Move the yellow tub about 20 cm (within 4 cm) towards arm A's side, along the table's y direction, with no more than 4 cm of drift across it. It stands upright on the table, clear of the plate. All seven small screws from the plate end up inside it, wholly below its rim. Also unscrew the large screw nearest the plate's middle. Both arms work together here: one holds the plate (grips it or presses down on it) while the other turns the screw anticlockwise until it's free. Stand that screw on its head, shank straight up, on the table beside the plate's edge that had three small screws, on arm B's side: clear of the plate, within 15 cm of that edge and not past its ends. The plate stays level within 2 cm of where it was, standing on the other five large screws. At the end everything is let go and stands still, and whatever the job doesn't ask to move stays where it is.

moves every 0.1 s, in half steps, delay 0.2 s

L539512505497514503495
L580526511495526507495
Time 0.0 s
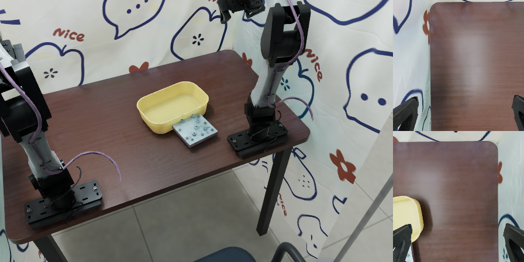C545 R529635511478588541591503541090 L366637437484590540591499541089

L628540515492542510490
L646540514493546512492
L647540516494546515488
L641544519494542515492
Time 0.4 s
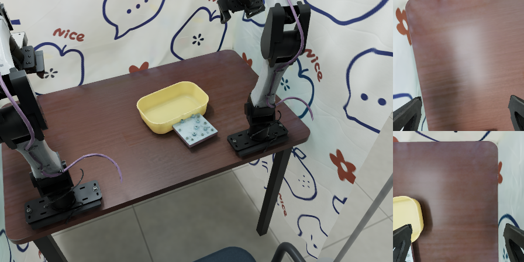C545 R529635511478588541591503541090 L386643439491592538598502517079

L638546522494540515489
L637546523496538516492
L639548529496538516488
L641552529494538515492
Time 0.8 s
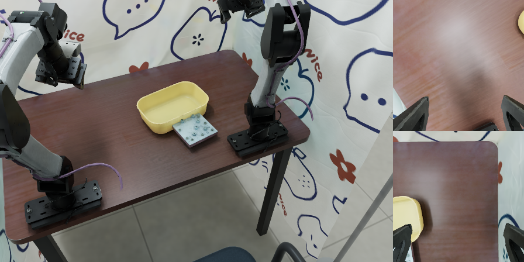C545 R529635511478588541591503541090 L413651441497594535598509484065

L643552530494540515489
L647550532497540514492
L652540536500544511488
L657532540501546507492
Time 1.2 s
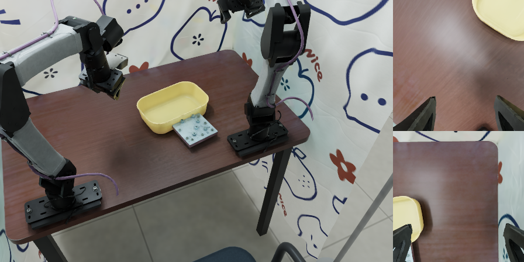C545 R529635511478588541591503541090 L438662443498596526589514456051

L659532539500548506489
L661536535498552510492
L655546537496552509489
L649554537494552510493
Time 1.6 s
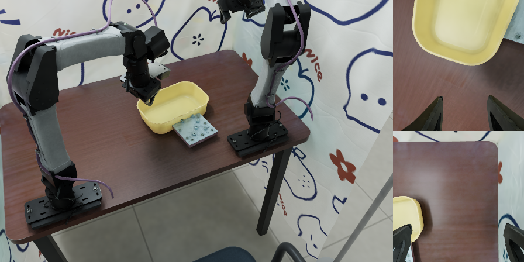C545 R529635511478588541591503541090 L468671449500597523571516431036

L610554536495536507500
L578550532497522503500
L533530514497510503500
L519508508
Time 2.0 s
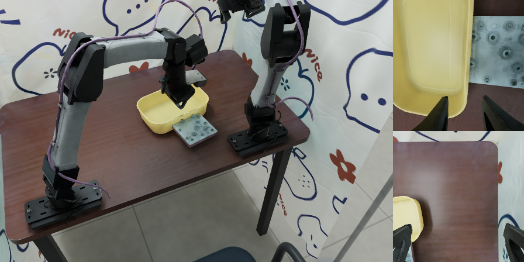C545 R529635511478588541591503541090 L485680454501598521558517420031

L512496503
L508496501
L505500498
L505502498
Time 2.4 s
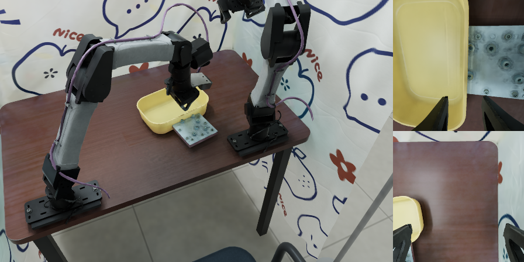C545 R529635511478588541591503541090 L487681456501598521557517420031

L505502498
L503502497
L500504496
L498504495
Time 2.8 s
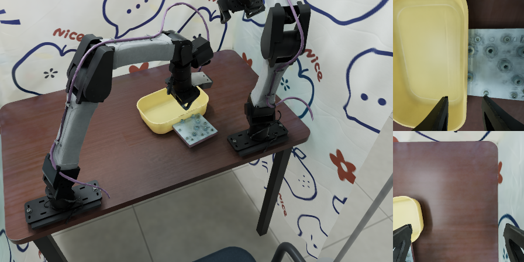C545 R529635511478588541591503541090 L488681456501598521556517419031

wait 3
L504524506
L507546514500502500500
L508568518
L506580522
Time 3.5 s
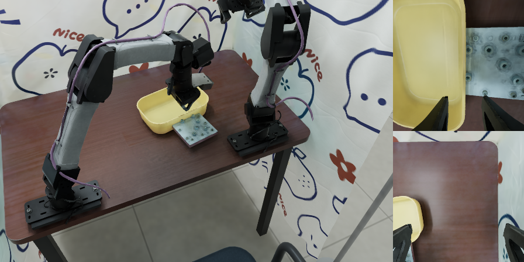C545 R529635511478588541591503541090 L488683456501598520556516419031

L502570520
L504554521
L503530519504500495500
L500516517504500495500
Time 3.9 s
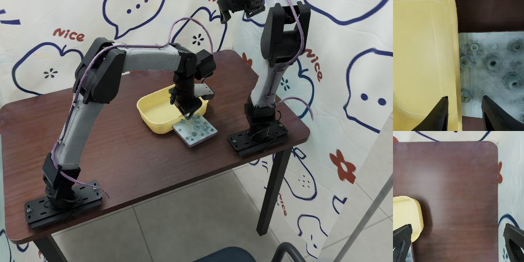C545 R529635511478588541591503541090 L489694457500598519554516417031

L497510514
L494508510
L492508510
L490508509
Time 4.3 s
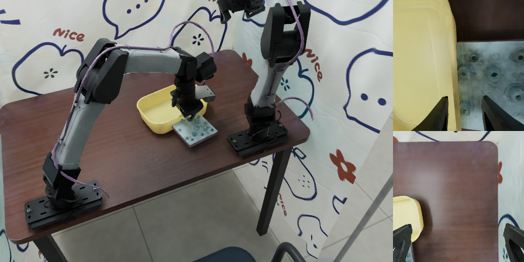C545 R529635511478588541591503541090 L490695457502598520553516417031

L491506507
L496504505
L499500502
hold
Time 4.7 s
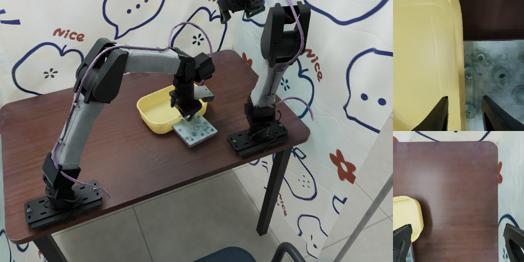C545 R529635511478588541591503541090 L489696459501598520554516417031

hold
hold
hold
L500498500500500500469
L500498500500500500469
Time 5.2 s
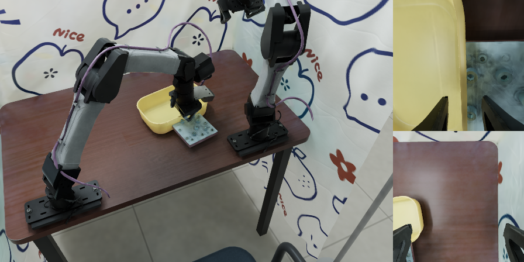C545 R529635511478588541591503541090 L489696459502598521554516418031

L500498500500500500487
hold
hold
hold
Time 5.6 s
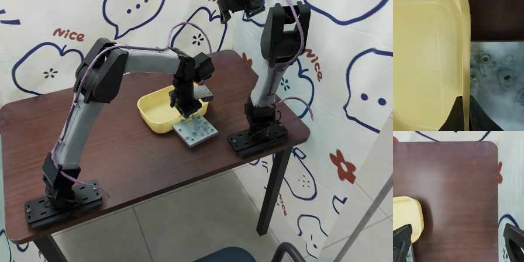C545 R529635511478588541591503541090 L489696459502598521554517418004

L497480501
L496460505
L461452490
L428446480
L392452463
L379452457508498497497
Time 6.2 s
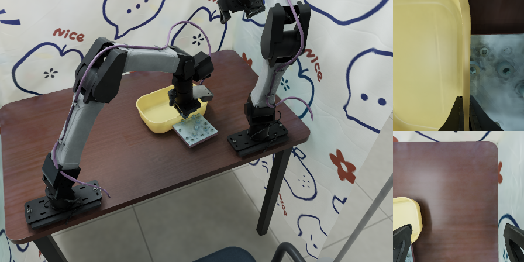C545 R529635511478588541591503541090 L482695455499599517554515417004

L380458460511500494497
L388468463512502492497
L391474464512502492497
L391478464512504492497
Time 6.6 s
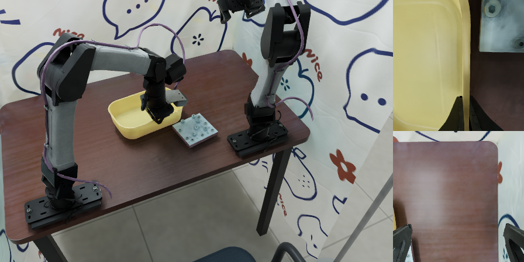C545 R529635511478588541591503541090 L462691445498599515555514418004

L415498474512504492497
L438518483511506494497
L474528500511506494497
L497526514511506494497
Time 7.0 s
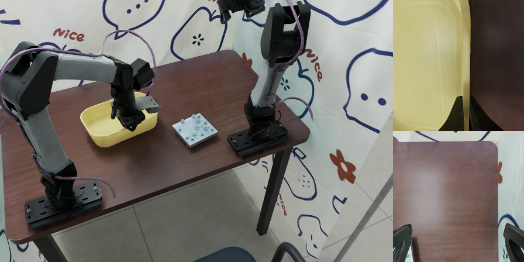C545 R529635511478588541591503541090 L444692437499599516556514418004

L510506523514504493497
L508500518510502496497
L504498512507500499497
L502496512
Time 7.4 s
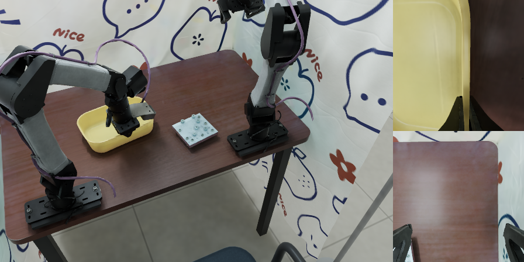C545 R529635511478588541591503541090 L443696437501598518554515417004

L502496512
L502496512
L503496510
L501496509
L500498506
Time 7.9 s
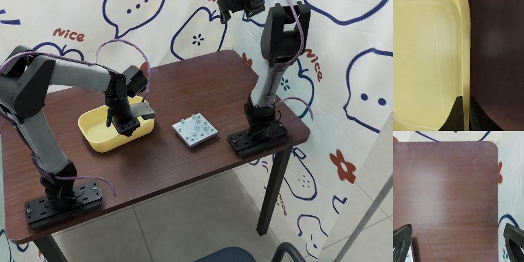C545 R529635511478588541591503541090 L444696438502598520554515418004

L498498506
L498498504
hold
hold
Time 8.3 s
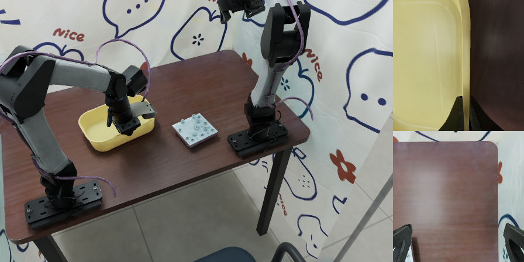C545 R529635511478588541591503541090 L444696438502598521554516418004

hold
hold
hold
R485524474497474492491 L500498500501500498521
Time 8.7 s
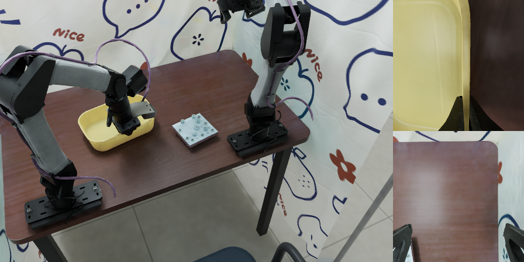C545 R529635511478588541591503541090 L443696439501598521554517418004

R467546448496448483491 L500498500501500498521
R448576414492416473482 L500486496499500497516
R435584394493394469487 L499472491
R433588389495384465480 L483434484500494496500
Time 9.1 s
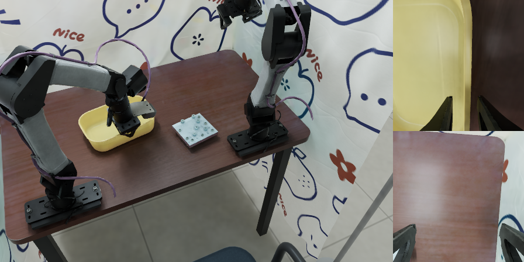C545 R525642505477591533582500557076 L444696439501598522555518418023

R436592387495380464487 L465400479500486494500
R439594391495380464480 L424404486505464487500
R442594392495380464487 L386428488505448483500
R445594396495382464480 L362460485500436478500
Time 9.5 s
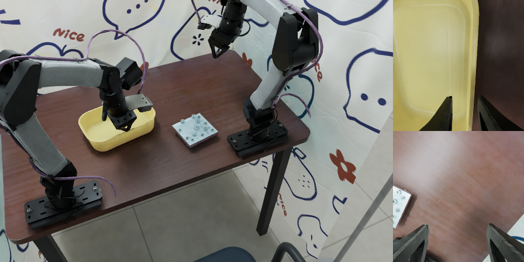C545 R511658486478597513532495595051 L439683439504596528560520422023

R447596396495384464486 L361480480497436475500
R456610413495396464483 L372484480499438471500
R463620427496408468490 L380480486502442468500
R481608458498442480495 L390478490505446467500
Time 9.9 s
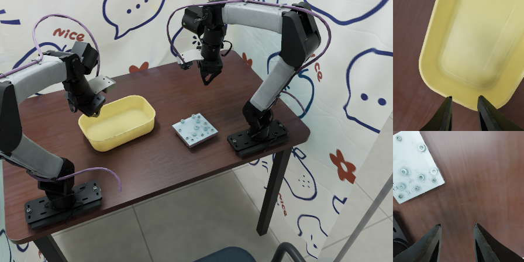C545 R500676465495600498463500593024 L409674441499593536590516459023

R489594480501468492500 L396478495506450468500
R494554498503486499500 L426476500509464471500
R497526501502494501500 L451472510510474476500
R497508501 L487480512508490481500
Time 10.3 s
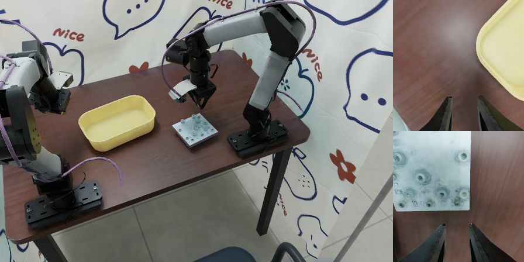C545 R497690461501600497447503585022 L388671439497592539599507492023

R506506496 L506488511506500485500
R513506495499496493500 L514494508505504489500
R516506493499496493500 L515494506502504490500
R516506493499498493500 L513494505501504492500
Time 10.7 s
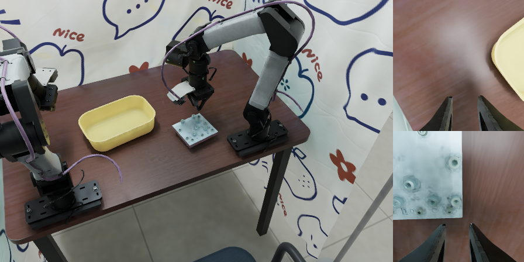C545 R496690462499600499446500584022 L386670440499592540600504495023

R514504493499498493500 L511494505501504492500
R511502494499498493500 L509494506503504493500
R509502495 L507496505
R505500498 L504498502
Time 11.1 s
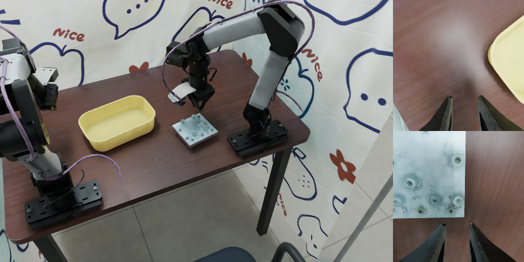C545 R497691461501600498445502584022 L387670440501591541600501494023

hold
hold
hold
hold
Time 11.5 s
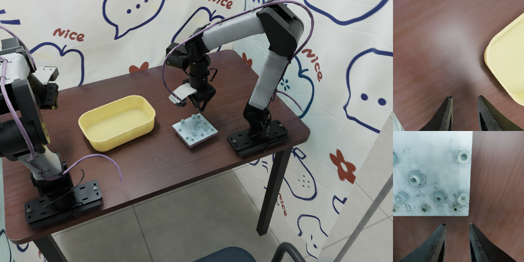C545 R498691461503600498445503584022 L388669440503591541600500493023

hold
R500512500
R501522498
R502530496
R499532497
R493522501
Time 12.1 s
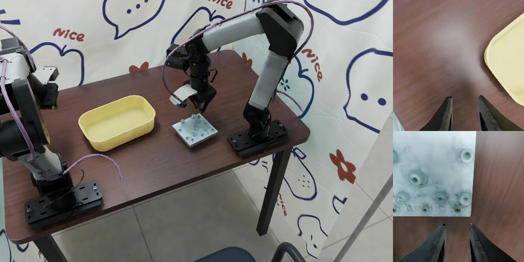C545 R499693460504600497445505583022 L388669440503591541600500493023

R490518504501500507500
R490516504501500507500
R492520503
R494522504
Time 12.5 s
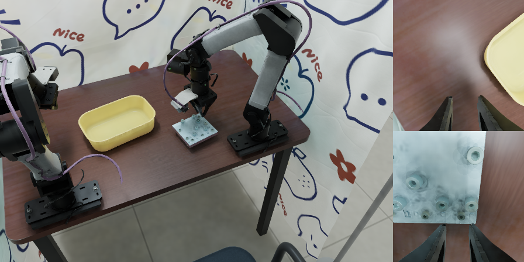C545 R499696460504600497445504583022 L388669440503591541600500493023

R492520503
R492514503
R492508503
R494506504
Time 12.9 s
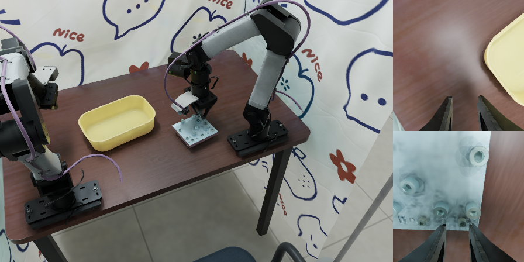C545 R499698459504600497444504583022 L388669440503591541600500493023

R495506502
R495504502
R497504503
R497504501
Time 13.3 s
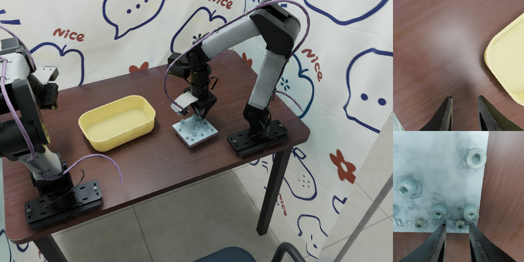C545 R499699460503600498444503583022 L388669440503591541600500493023

hold
hold
hold
hold
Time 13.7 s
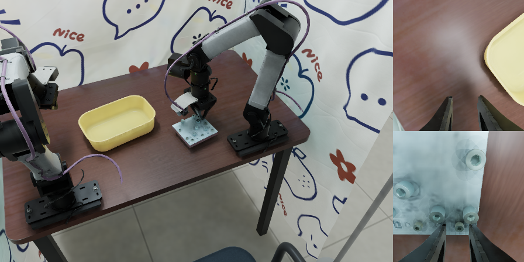C545 R499699460502600498444503583022 L388669440503591541600500493023

R498500499500500500485
R498500499500500500485
R501500498498500499493
hold
hold
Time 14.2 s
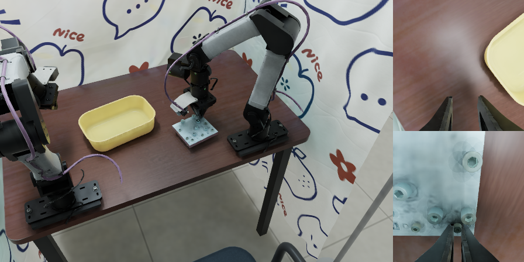C545 R498699460502600498444502583006 L388669440503591541600500493023

hold
R501484498500500500506
R501468498
R503440499
R499416502
R480388501500506500500
R462374498500508500500
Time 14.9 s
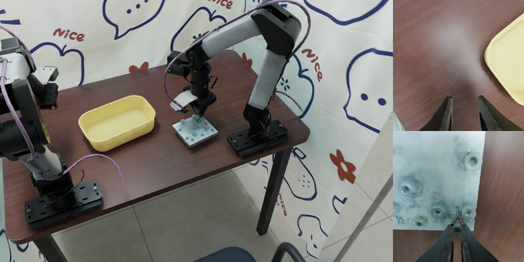C545 R498694460502600498444503583006 L388669440503591541600500493023

R421402498501522498500
R398444491497532492500
R382484489496542490500
R372496491497546492500
